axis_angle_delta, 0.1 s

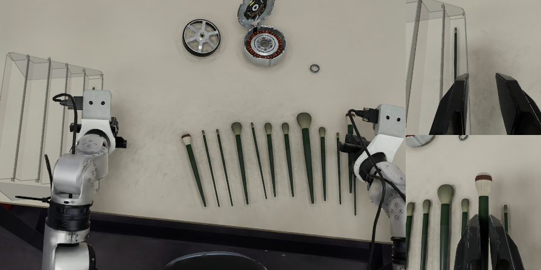R 355 -284 65, 81 3 -58, -14 -96 -24, 10. L 423 182 78, 77 1 -64, -8 -99 -10, 26. Camera 0 4 849, 44 -1 -90, -7 -100 -2

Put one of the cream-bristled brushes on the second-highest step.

right position: 0.5 2.7 1.9; rotation: 0.75 -0.57 0.34 8.2; gripper: 0.0
left position: -0.7 -1.3 1.2; rotation: -0.89 -0.21 -0.41 9.0; gripper: 2.6
